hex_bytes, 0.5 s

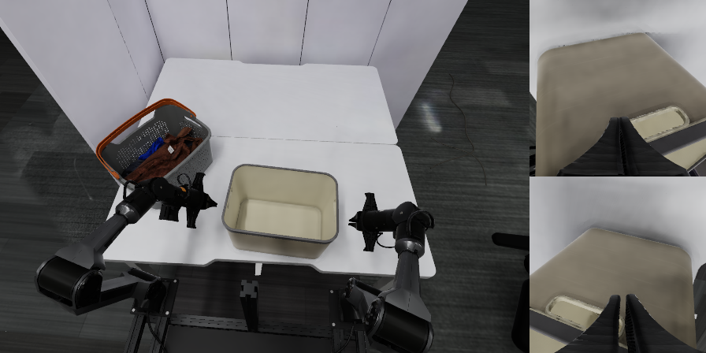R 284 790 378, -31 88 37, -10 36 -93, 5. L -155 787 435, 52 82 24, 11 -35 93, 0. Camera 987, 1 82 57, 100 -1 0

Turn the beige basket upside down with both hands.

89A908AAB714680878FFF8E56E7ADD91680376BFFF
